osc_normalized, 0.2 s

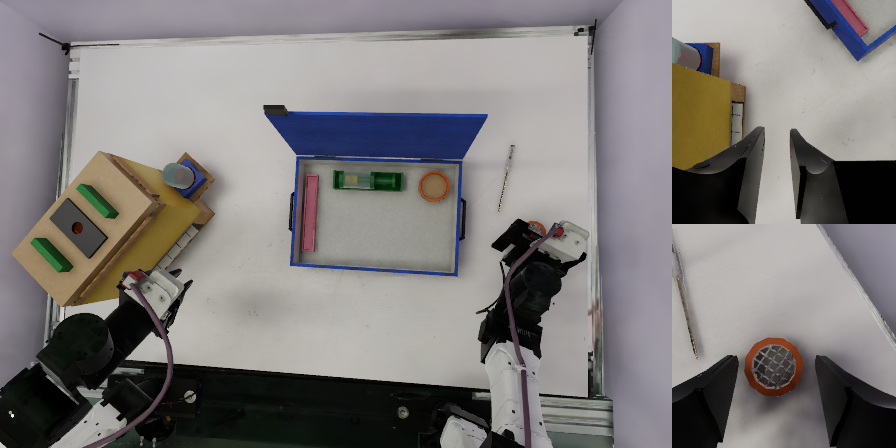R 361 -455 34, 77 -40 -49, -46 -89 1, 66. L 264 145 234, 67 -37 -64, -59 -79 -17, 21. Camera 327 -194 896, 5 13 -99, 4 -99 -13

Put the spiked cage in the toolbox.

[-0.001, 0.001, -0.002, 0.000, 0.000, 0.000, -0.30, -0.019, 0.032, 0.002, -0.012, 0.003, 0.012, 0.59]
